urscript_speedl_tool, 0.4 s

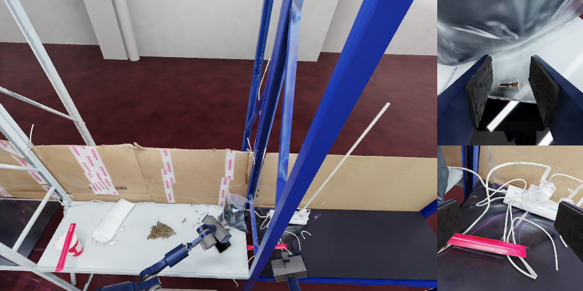R 349 1154 428, 2 37 93, 96 -27 9, 86. L 70 1247 552, 40 83 38, 68 0 -73, 33. Camera 1281, 2 71 70, 100 -2 0

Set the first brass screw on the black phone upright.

speedl(in_tool([0.000, 0.000, 0.000, 0.00, 0.00, 0.00]), a=5) # right
rq_move(0) # right
speedl(in_tool([-0.030, -0.005, 0.022, 0.05, -0.16, -0.11]), a=5) # left
rq_move(156) # left
